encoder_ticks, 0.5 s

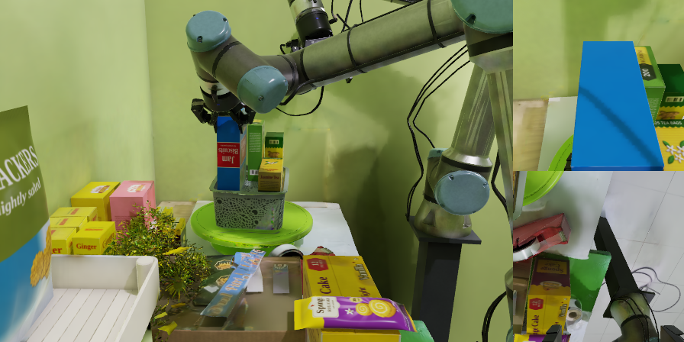R joints 83 -98 85 -51 -63 -120, 339 -90 421, -32 50 -80, -93 -34 16, 76. L joints 60 -74 93 -139 -129 -132, 569 -64 319, 2 -74 -67, -100 -3 0, 51. Camera 388 923 503, 11 -95 -28, -99 -12 1
2992,930,3011,1462,1334,684,76,2728,1201,3110,463,578,542,51

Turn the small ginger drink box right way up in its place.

3023,1128,2762,1616,1260,447,77,2787,1214,3177,319,457,531,50
